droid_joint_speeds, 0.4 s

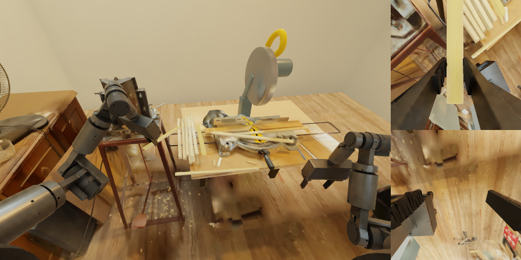R joints 120 -59 -70 -102 9 139 -8, 476 -547 42, 0 -3 -100, -2 -100 3, 96. L joints 27 85 -53 -84 -41 119 -31, 602 194 188, 16 -24 -96, -54 -84 12, 23. Torso joints 0. Base. Camera 60 -3 747, 75 1 -66, 1 -100 0

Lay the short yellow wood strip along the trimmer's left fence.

[0.00, 0.00, 0.00, 0.00, 0.00, 0.00, 0.00, 0.00, -0.10, -0.30, -0.33, -0.57, -0.64, 0.38, 0.83, 0.87, 0.000, 0.000, 0.000, 0.000]
